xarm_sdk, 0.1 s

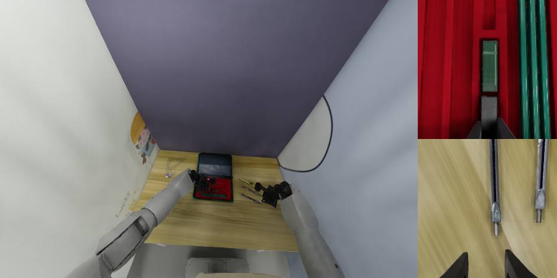R 444 -269 107, 13 23 -97, 88 -48 1, 26. L 534 67 30, -5 -53 -85, -100 7 1, 10. Base. Camera 157 61 944, 69 1 -73, 1 -100 0
right.set_servo_cartesian([443.6, -269.5, 107.3, 179.6, -15.2, 61.2])
right.set_gripper_position(242)
left.set_servo_cartesian([533.9, 67.1, 30.0, 179.5, -32.0, -94.0])
left.set_gripper_position(98)
base.move(0.0, 0.0, 0.0)

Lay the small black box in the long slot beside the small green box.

right.set_servo_cartesian([443.6, -269.5, 107.2, 179.6, -15.3, 61.2])
right.set_gripper_position(257)
left.set_servo_cartesian([532.6, 67.2, 30.0, 179.2, -32.1, -94.4])
left.set_gripper_position(240)
